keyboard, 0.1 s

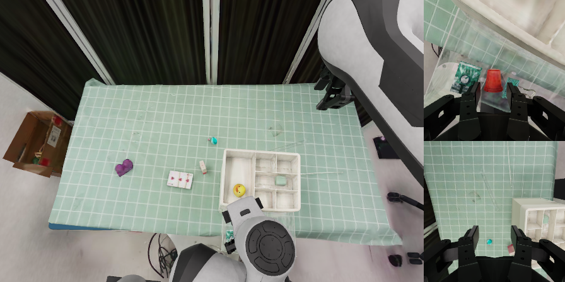R 254 434 293, -1 100 0, -8 0 -100, 46. L 104 674 -9, 6 100 3, 93 -7 36, 38. Camera 842, 0 93 38, 100 -1 0

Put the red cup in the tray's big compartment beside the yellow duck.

L> f2
